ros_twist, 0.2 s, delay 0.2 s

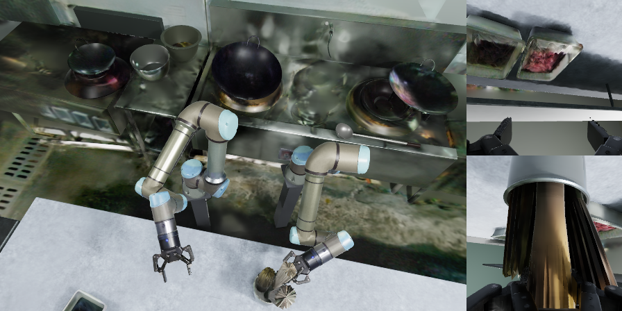R -605 -39 256, -31 91 -28, -95 -32 -2, 47. L -581 373 399, -88 -13 -46, 11 -99 7, 87. Camera -848 204 1561, 56 -8 -83, -14 -99 0

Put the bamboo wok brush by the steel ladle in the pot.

right_twist: {linear: {x: 0.004, y: 0.001, z: -0.060}, angular: {x: 0.00, y: 0.00, z: 0.00}}
right_gripper: {position: 0.007}
left_twist: {linear: {x: 0.000, y: 0.000, z: 0.000}, angular: {x: 0.00, y: 0.00, z: 0.00}}
left_gripper: {position: 0.087}
